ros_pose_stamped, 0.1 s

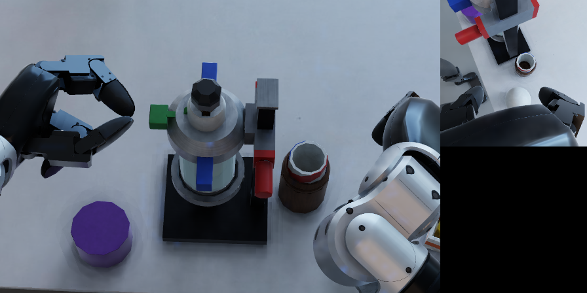R 353 -123 147, 15 41 -90, 91 -41 -3, 75, tips -18 31 128, -21 117 126, -50 35 57. L 388 87 172, -2 -98 -18, 100 -1 -2, 5, tips 3 75 122, 5 86 128, 44 38 56. Camera 4 -1 863, 46 1 -89, 2 -100 0
right_pose: {position: {x: 0.3533, y: -0.1234, z: 0.1468}, orientation: {x: -0.822, y: -0.524, z: -0.179, w: 0.135}}
right_gripper: {position: 0.0747}
right_thumb: {thumb_x: -0.0182, thumb_y: 0.0306, thumb_z: 0.1279}
right_index: {index_x: -0.0206, index_y: 0.1168, index_z: 0.1256}
right_middle: {middle_x: -0.0503, middle_y: 0.0355, middle_z: 0.0567}
left_pose: {position: {x: 0.3875, y: 0.0873, z: 0.1718}, orientation: {x: 0.543, y: 0.543, z: -0.461, w: 0.446}}
left_gripper: {position: 0.0050}
left_thumb: {thumb_x: 0.0027, thumb_y: 0.0747, thumb_z: 0.1217}
left_index: {index_x: 0.0050, index_y: 0.0859, index_z: 0.1277}
left_middle: {middle_x: 0.0439, middle_y: 0.0378, middle_z: 0.0561}

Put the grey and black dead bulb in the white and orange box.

right_pose: {position: {x: 0.3659, y: -0.1006, z: 0.2177}, orientation: {x: -0.813, y: -0.540, z: -0.182, w: 0.117}}
right_gripper: {position: 0.0584}
right_thumb: {thumb_x: -0.0175, thumb_y: 0.0352, thumb_z: 0.1283}
right_index: {index_x: -0.0198, index_y: 0.1136, index_z: 0.1258}
left_gripper: {position: 0.0027}
left_thumb: {thumb_x: 0.0028, thumb_y: 0.0745, thumb_z: 0.1218}
left_index: {index_x: 0.0052, index_y: 0.0865, index_z: 0.1280}
